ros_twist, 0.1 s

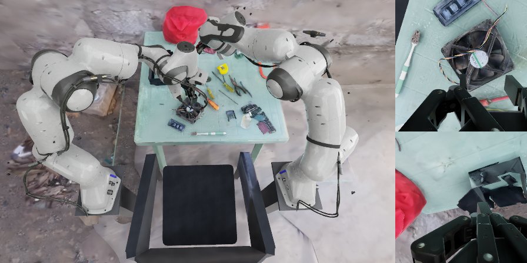R 656 2 202, 27 57 -78, -90 44 1, 0. L 383 35 147, 0 -1 -100, 91 41 -1, 56. Camera -287 9 1135, 44 -1 -90, -2 -100 0

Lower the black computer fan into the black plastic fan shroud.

right_twist: {linear: {x: 0.015, y: 0.027, z: -0.011}, angular: {x: -0.02, y: 0.00, z: 0.04}}
right_gripper: {position: 0.000}
left_twist: {linear: {x: 0.000, y: 0.000, z: 0.000}, angular: {x: 0.00, y: 0.00, z: 0.00}}
left_gripper: {position: 0.056}
